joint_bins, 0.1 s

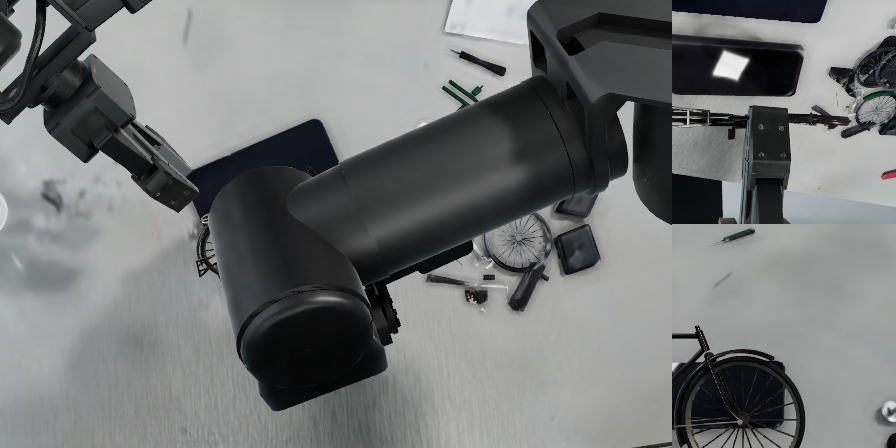R joints -68 0 102 -103 82 -86 78, 314 73 142, 65 14 -75, -72 -21 -67, 3. L joints -60 48 -75 -94 39 64 -77, 326 160 164, -55 -54 -63, -64 -21 74, 35. Camera 162 37 878, 15 -2 -99, -11 -99 0

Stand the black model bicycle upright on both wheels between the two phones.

127 128 128 128 129 128 127 0 129 128 129 127 129 129 130 81
